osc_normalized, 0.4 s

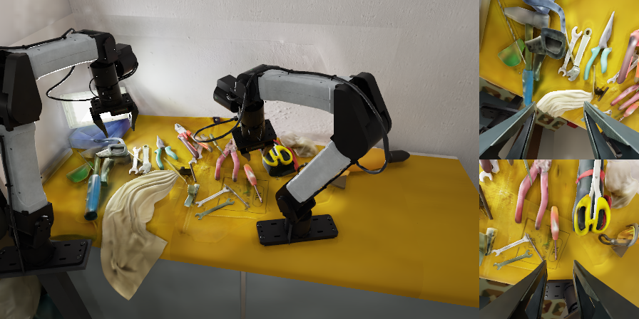R 167 -228 135, 25 -11 -96, 12 -98 15, 40. L 292 139 164, -1 0 -100, 34 -94 -1, 70. Camera -552 -95 696, 78 -10 -62, -13 -99 0

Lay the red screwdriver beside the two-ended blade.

[0.000, 0.000, 0.014, -0.001, 0.003, 0.011, 0.18, 0.000, 0.000, 0.000, 0.000, 0.000, 0.000, -0.45]
